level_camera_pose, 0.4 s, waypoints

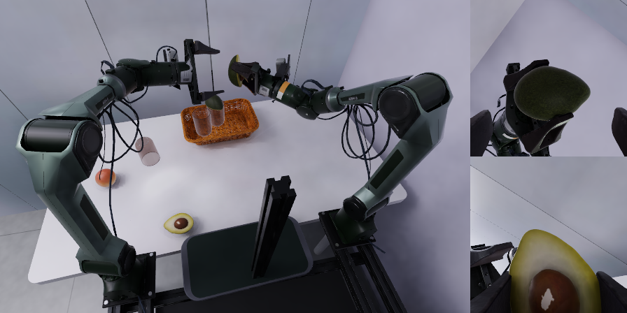R 12 399 623, -84 -7 54, 24 84 48, 62. L -53 383 599, 87 24 43, -10 -77 63, 99. Camera 727, 0 79 62, 100 0 0
R503600406416493554524584548062 L487596400587524543490423563099

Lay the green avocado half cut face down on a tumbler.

R503599404415491553522584549056 L487594398588523541490424564100
